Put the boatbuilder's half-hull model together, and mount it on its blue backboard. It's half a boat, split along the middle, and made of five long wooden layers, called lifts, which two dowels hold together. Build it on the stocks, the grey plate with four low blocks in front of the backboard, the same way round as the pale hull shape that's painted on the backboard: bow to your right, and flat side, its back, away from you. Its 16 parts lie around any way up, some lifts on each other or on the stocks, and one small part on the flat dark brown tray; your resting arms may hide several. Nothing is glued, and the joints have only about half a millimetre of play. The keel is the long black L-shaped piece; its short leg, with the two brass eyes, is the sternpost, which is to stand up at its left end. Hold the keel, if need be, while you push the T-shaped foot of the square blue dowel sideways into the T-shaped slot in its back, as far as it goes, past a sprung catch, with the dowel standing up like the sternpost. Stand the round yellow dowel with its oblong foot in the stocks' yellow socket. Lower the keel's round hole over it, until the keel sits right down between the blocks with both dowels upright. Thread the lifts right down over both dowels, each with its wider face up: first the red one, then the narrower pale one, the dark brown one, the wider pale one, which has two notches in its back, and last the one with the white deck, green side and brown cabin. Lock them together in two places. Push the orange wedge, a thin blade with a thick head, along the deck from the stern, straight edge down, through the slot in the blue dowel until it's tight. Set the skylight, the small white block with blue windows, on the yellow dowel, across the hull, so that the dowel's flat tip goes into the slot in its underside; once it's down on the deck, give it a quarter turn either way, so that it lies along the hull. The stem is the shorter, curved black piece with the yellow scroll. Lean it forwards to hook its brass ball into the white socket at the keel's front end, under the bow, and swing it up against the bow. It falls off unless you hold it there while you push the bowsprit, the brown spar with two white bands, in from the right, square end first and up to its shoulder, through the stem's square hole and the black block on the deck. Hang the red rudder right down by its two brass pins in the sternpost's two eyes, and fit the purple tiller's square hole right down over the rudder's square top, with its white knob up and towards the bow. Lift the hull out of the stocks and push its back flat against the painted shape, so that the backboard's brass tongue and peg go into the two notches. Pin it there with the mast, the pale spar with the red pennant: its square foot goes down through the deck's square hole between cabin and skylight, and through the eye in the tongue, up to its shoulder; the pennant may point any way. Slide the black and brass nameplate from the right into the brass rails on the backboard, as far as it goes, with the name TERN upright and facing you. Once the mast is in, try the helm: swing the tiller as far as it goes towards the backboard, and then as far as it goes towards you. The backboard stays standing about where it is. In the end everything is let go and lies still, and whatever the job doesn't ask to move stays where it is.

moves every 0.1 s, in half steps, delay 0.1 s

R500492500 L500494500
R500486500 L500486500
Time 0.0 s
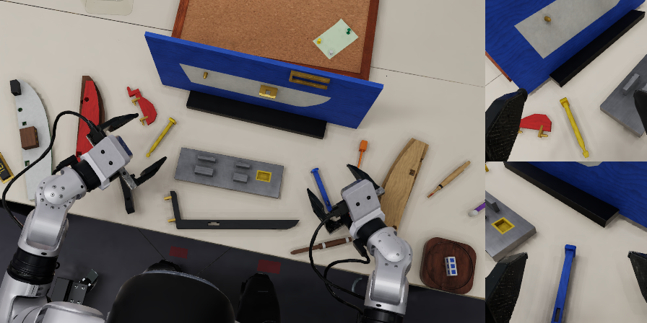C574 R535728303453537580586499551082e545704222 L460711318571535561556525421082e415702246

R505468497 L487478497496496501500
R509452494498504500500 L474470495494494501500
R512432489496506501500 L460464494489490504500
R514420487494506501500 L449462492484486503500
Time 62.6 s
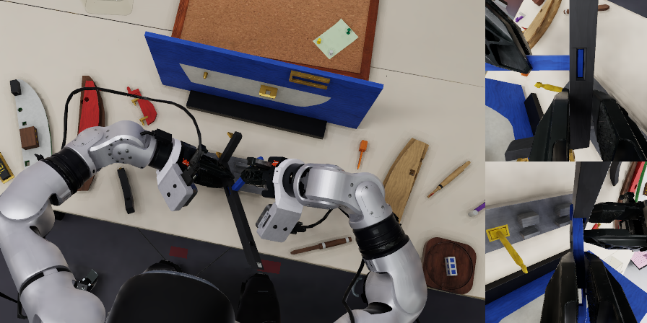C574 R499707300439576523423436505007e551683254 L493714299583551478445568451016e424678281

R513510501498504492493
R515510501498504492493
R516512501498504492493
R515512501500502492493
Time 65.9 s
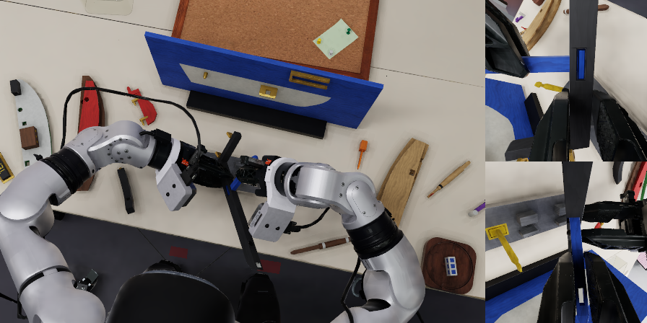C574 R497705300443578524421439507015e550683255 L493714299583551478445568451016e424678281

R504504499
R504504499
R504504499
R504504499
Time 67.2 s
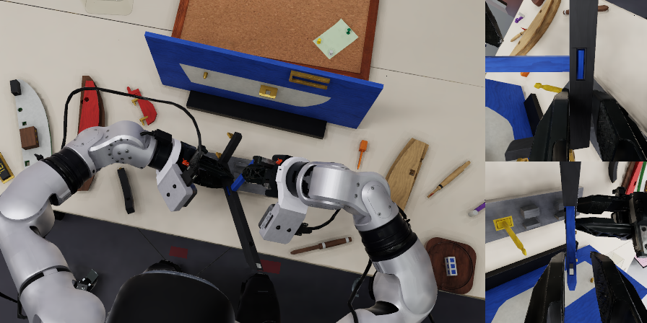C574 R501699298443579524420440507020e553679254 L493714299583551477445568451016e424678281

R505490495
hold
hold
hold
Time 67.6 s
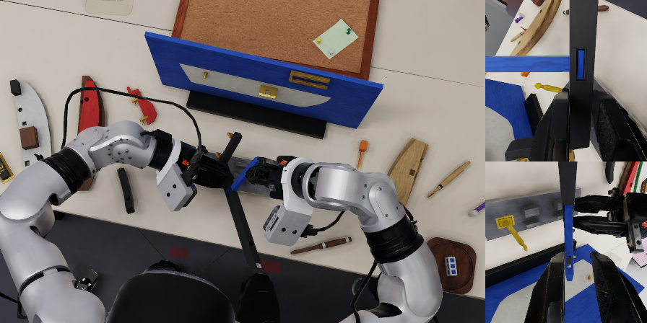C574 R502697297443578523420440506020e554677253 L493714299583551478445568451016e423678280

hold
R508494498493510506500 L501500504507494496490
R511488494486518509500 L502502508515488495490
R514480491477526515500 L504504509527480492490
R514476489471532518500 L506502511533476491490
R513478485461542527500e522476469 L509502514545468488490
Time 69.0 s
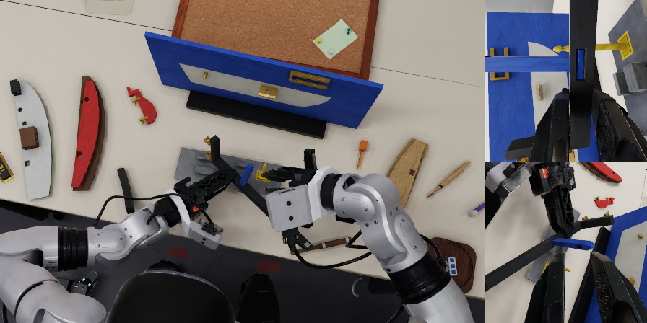C574 R507693293429565526487451586020e561671241 L495717303579520559484598488016e417693265

R500520500450562533500 L489468498551460491490
R491532506457556530500 L489478494538470496490
R488540511463552526500 L496482489528480496490
R490536510474538520500 L497488488516490497490
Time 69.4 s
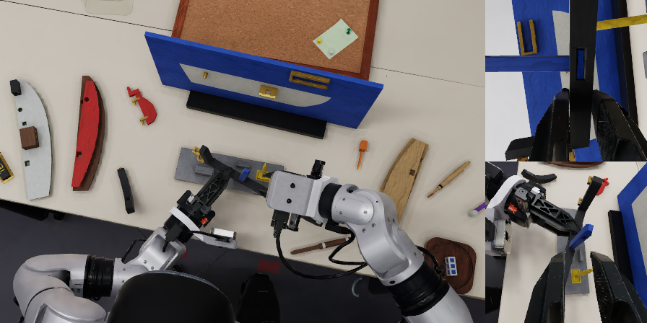C574 R505696293427559534526478594020e561671239 L493714304563499578488599510016e423704259

R495530507480530512500 L501492487508498498490
R501516506489516506500 L504494489
R500510502494508501500 L508494488
R503506503 L506494489
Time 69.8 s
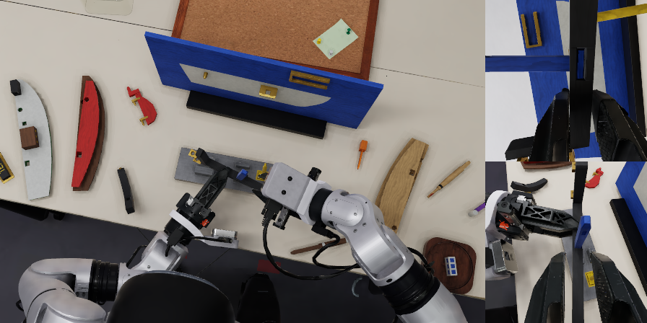C574 R503700294428558538541491591020e560674239 L492714304559496580488598514016e425705258

R505506503 L506494489
R503504503 L506494489
R503504503 L505498493
R503502503 L503498495
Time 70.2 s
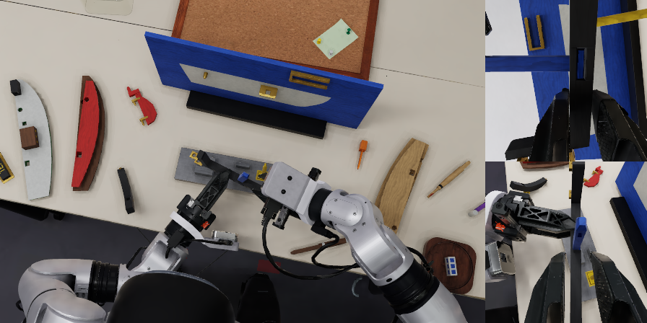C574 R503700294428558539542491590020e560675240 L493713303560495579488598515016e425705257

R504504501
R502502502
hold
hold
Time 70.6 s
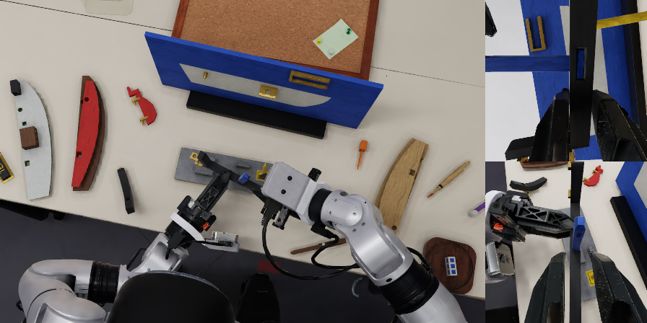C574 R503700294428558539542492590020e560675240 L493713303561495579489598515016e425705257

hold
R493510506500502502500
R486518511
R483524514500504500500
R490518508
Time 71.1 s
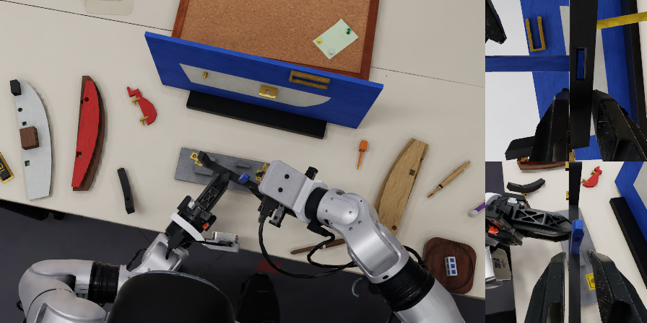C574 R502702295428557540543492590020e560676241 L493713303561495579489598515016e425705257

R491512506
R491510506
R487510507
R491510506
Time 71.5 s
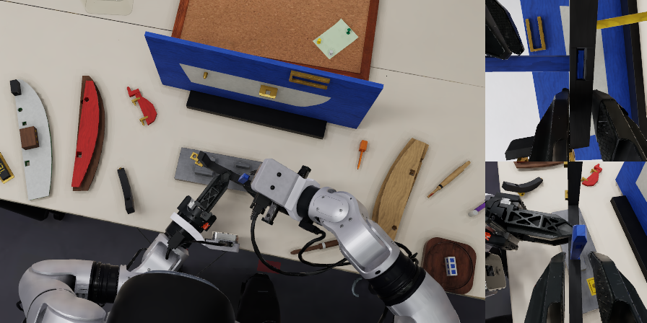C574 R500705296429558540544492589020e558679243 L493713303561495579489598515016e425705257

R491508506
R490508508
R491506506
R495504503
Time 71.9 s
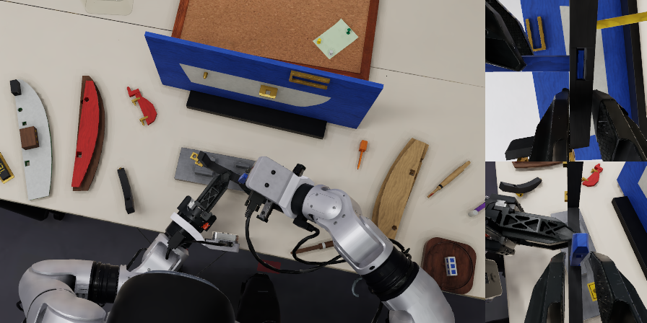C574 R498706298429558540544492589020e557680245 L493713303561495579489598515016e425705257

hold
hold
hold
R498498500502500502479
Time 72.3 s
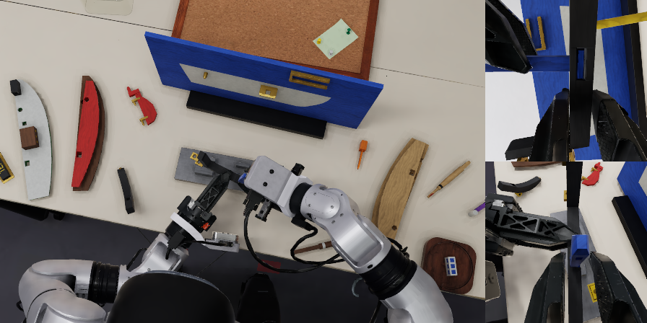C574 R498707298429558540544492589020e557680245 L493713303561495579489598515016e425705257

R498498500502500502479
R500500500500500502492
R500498498500500500493
R500498498500500500493
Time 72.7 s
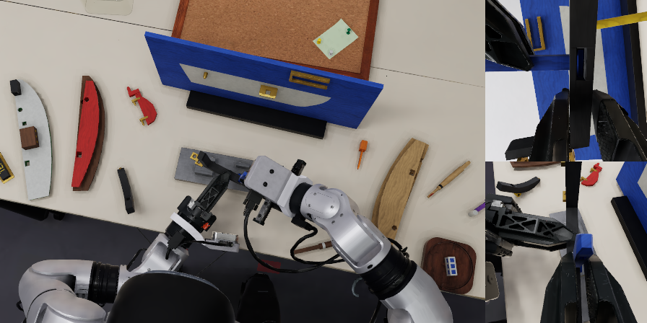C574 R498707298429558541545492589007e557680245 L493713302561495579489598515016e425705257

R500500498500500500493
hold
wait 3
L500500500502500500514
L500502500500500500514
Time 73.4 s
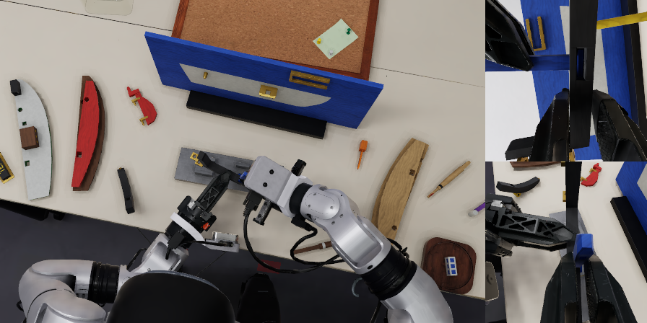C574 R498707298429558541545491589007e557680245 L493713302561495579489598515016e425705257

L498502500500500500511
L498504502
L498504502
L497504503
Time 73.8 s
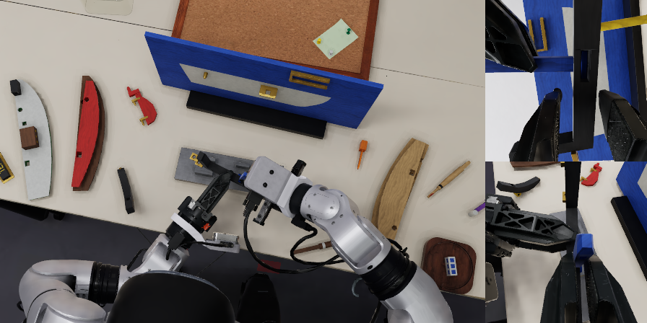C574 R498707298429558541545491589007e557680245 L493713302561494579490598516028e425705257

L498504502
hold
hold
L494500493
L489500488
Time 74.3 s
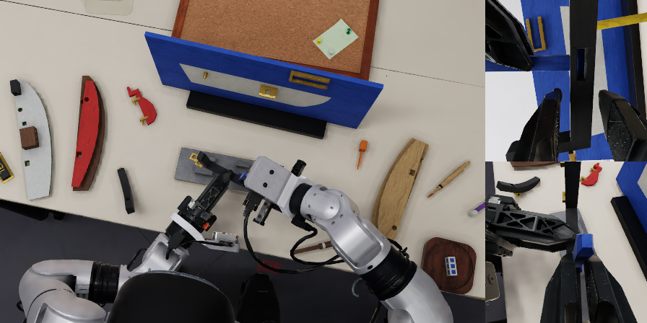C574 R498707298429558541545491589007e557680245 L493713302561495579489598515028e425705257

L485498477
L484494473
L486496474
L491494479
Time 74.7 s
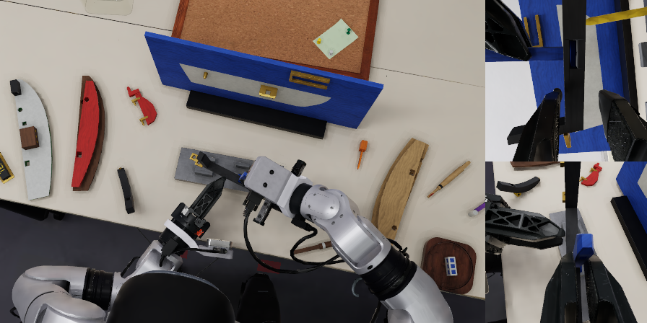C574 R498707298429558541545491589007e557680245 L490714299560496580488598514028e423705255

L492494481
L492494483
L490496484
L492496483
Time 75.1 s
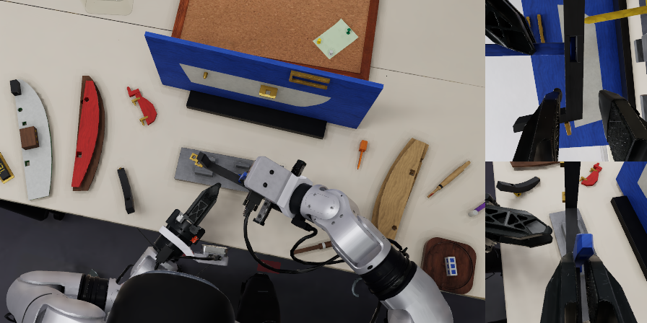C574 R498707298429558541545491589007e557680245 L488714297560495580488598514028e421704253

L492496483
L497494488
L500494492
L501496494
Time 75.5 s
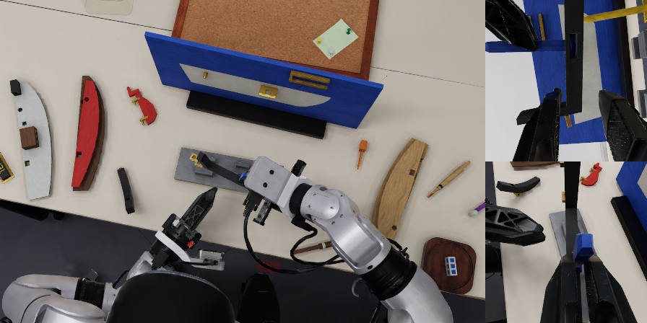C574 R498707298429558541545491589007e557680245 L487714295560495580488598515028e420704252

L501496494
L501496496
L501498496
L501498496
hold
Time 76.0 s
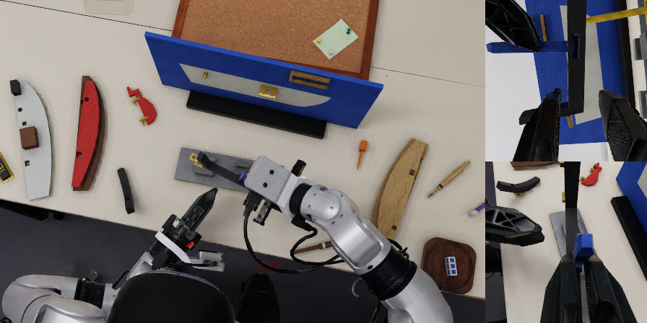C574 R498707298429558541545491589007e557680245 L487714295561495579489598515028e420704252

hold
hold
hold
hold
R486492509497494497493 L501506496491504494540
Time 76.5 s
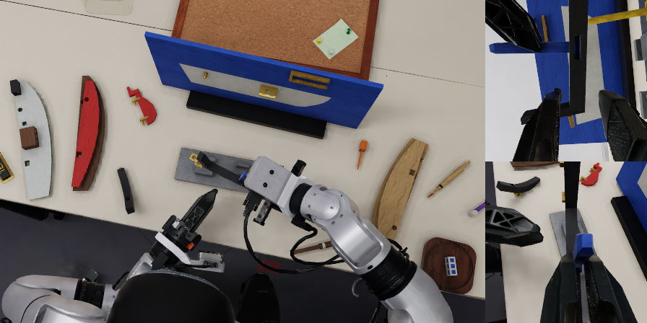C574 R498707298429558541545491589008e557680246 L487714295561494579489598515028e419704252

R473484518493488495493 L500510492481508488540
R459482527486482491493 L501518487467512480539
R456484532481480488493 L501520485462516475520
R453486537482478483493 L506520478450522466508
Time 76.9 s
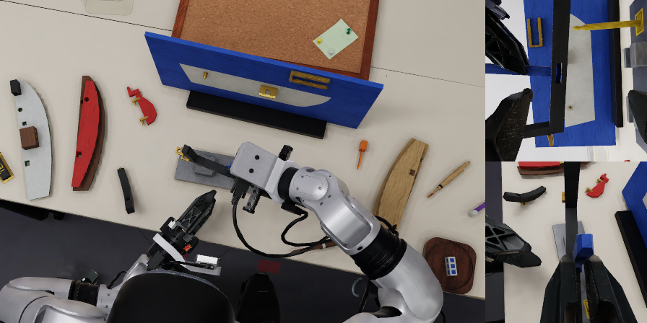C574 R491702301427560532536493593008e552677254 L487716293564499577497600504077e417702251

R460490543486482481493 L508516472439526456500
R465502538488486484493 L509512467430526451500
R475514536491490488493 L509508467428526452500
R483518528494492493493 L507502466426524452500
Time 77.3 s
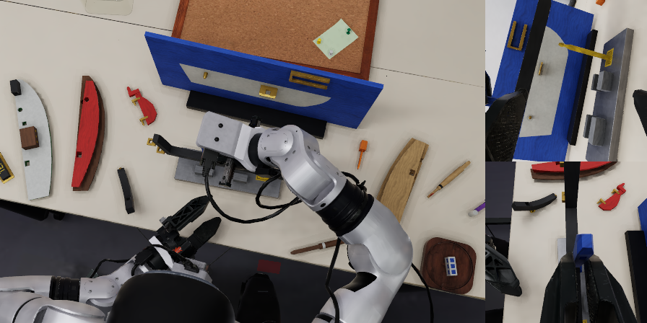C574 R483700307429569518523498597008e542671266 L487719288575508565517594469081e412697251

R485516526499494496493 L503498465424524453500
R494510518 L498490464426522450500
R496502511 L494486462426522450500
R499496506 L494480464426520450500
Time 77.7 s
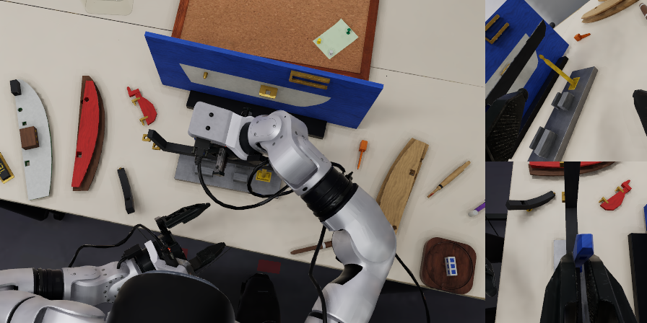C574 R480703310430570514520501598008e538671269 L488718280587511548530565430081e408691252

R499494504 L493480467425520455500
R498494502 L493482477432516459500
R498494502 L493484487441512463500
R498496502 L493490495455508473500
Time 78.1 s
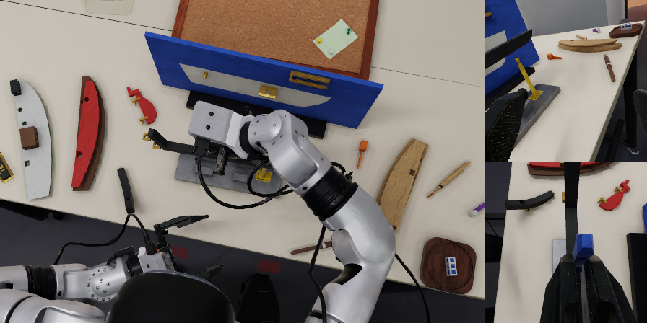C574 R480703311430570514520500598008e538671269 L487715274594505533531523408081e407689252

L494494499467506480500
L497496505481502490500
L497498507491498494500
L498500509e498504492
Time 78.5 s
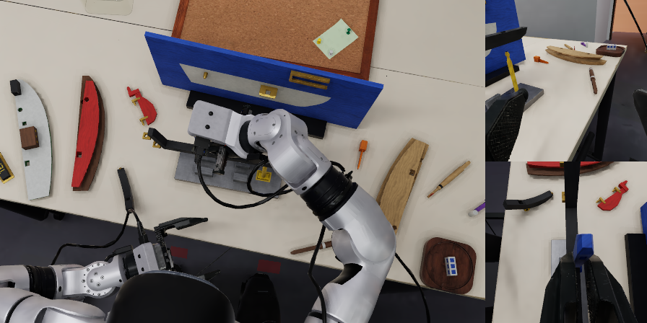C574 R480703311431571515520499598008e538671269 L487714273596500528528504404081e407689253

L498500509
L496502511
L496502511
L497502507
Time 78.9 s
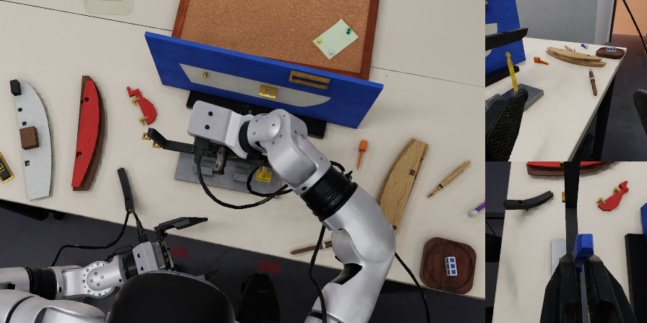C574 R480702311431571514520499598008e537671269 L486714273596499529529502404081e407689252

L499500504
hold
hold
hold
